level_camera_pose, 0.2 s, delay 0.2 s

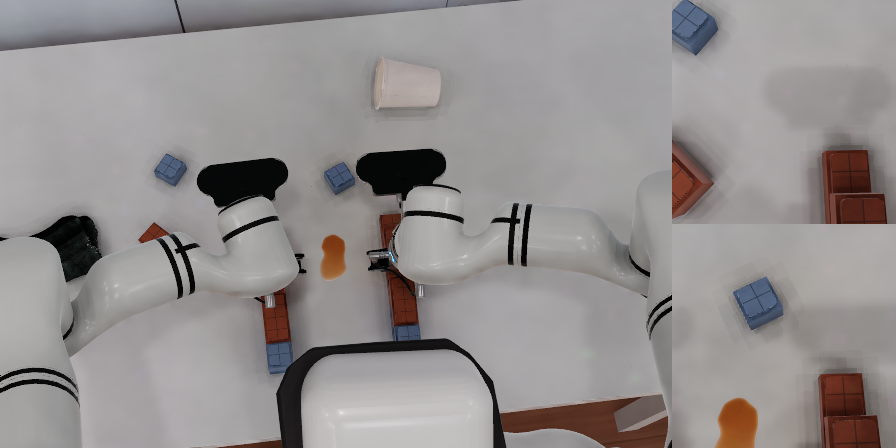R 83 1117 367, -2 98 20, 99 0 11, 31. L -85 1117 355, -2 98 21, 99 0 11, 31. Camera 1162, 0 94 35, 100 0 0
R521779342498598520599500511031 L479779339498598521599500511031

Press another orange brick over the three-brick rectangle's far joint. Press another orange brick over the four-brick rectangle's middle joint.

R521781342498598520599500510018 L479781338498598521599500511018
